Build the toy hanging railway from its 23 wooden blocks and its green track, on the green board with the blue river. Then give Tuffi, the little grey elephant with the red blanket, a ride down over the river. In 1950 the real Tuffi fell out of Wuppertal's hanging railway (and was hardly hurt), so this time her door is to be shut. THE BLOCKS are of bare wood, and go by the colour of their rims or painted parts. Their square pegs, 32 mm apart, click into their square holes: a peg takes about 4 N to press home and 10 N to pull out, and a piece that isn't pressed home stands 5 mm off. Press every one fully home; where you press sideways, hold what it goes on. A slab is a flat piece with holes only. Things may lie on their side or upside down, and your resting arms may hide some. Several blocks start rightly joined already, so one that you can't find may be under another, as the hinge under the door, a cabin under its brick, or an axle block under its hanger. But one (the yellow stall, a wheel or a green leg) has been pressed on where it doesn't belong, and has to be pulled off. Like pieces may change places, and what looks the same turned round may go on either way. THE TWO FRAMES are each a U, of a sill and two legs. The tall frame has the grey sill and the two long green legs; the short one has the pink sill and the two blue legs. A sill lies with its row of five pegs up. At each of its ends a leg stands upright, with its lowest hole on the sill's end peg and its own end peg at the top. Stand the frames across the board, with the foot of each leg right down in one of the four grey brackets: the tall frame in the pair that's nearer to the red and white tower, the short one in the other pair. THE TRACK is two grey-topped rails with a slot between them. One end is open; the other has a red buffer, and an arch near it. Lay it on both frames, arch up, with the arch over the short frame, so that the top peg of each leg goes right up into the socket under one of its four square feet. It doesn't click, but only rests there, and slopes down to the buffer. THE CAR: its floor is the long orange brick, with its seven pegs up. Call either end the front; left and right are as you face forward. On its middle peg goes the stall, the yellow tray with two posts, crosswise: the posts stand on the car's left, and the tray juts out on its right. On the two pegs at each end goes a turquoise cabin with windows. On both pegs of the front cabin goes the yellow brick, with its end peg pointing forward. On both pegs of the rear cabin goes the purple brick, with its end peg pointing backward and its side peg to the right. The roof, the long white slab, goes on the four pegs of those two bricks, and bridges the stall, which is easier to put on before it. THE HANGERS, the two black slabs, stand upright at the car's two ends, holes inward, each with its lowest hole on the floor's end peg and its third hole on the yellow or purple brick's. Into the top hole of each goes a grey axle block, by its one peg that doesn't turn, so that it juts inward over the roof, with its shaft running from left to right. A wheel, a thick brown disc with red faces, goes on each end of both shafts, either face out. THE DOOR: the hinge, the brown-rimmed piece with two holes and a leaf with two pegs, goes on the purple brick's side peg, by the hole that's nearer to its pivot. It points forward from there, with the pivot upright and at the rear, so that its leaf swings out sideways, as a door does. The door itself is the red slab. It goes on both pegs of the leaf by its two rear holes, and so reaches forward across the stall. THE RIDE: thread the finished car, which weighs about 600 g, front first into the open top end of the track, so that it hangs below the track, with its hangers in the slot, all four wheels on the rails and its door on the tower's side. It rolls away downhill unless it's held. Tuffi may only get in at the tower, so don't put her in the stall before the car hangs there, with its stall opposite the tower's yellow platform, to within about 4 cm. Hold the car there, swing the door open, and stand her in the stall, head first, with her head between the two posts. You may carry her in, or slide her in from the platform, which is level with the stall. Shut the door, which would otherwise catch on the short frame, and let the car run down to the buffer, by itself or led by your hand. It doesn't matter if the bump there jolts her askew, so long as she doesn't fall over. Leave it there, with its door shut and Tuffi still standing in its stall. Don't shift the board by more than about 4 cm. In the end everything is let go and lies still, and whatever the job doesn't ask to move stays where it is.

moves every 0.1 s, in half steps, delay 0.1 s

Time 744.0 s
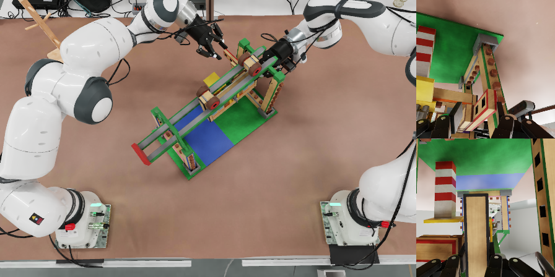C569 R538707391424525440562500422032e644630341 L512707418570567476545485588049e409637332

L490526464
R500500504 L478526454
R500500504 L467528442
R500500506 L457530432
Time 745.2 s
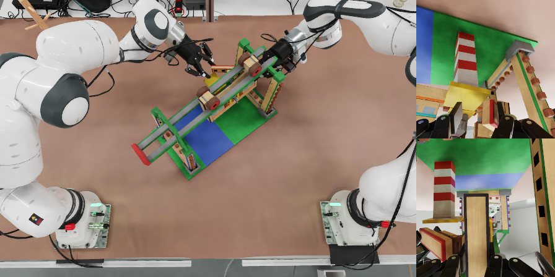C569 R538707391425525439563500422032e644630341 L500714400568568474546488588049e404618321

R500500506 L499498432502496494500
R500500506 L503496440502496494500
R500500506 L505496450502498492500
R500500506 L506496454502498492500
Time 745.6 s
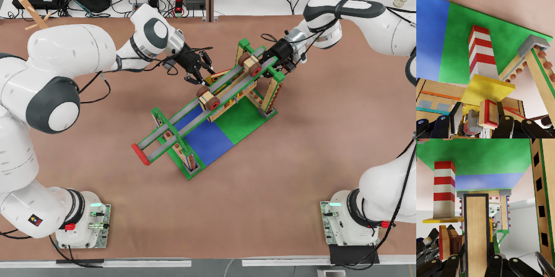C569 R538707391425525439563500422032e644630341 L500715391568568474545488588049e403613316

R500500506 L506496466502498492500
R500500506 L506496470502498494500
R500500506 L508494472502498494500
R500500506 L508494470502496494500
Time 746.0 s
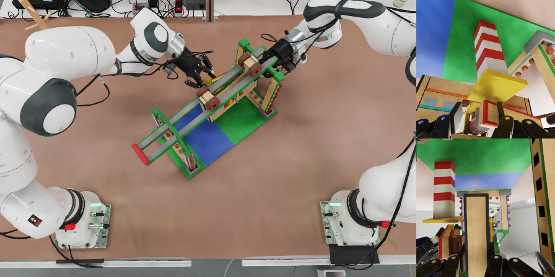C569 R538707391425525439563500422032e644630341 L501715387569568474546488588049e403611315

R500500506 L508494474502496494500
R500500506 L508494472502496494500
R500500506 L508494472502498494500
R500500506 L508494476502498494500
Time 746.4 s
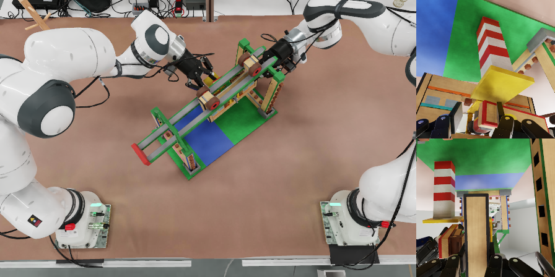C569 R538707391425525439563500422032e644630341 L501715385568568474546488588049e403611313

R500500506 L506494482504498494500
R500500506 L504494486504496494500
R500500506 L504494488504496494500
R500500506 L502494488502496492500
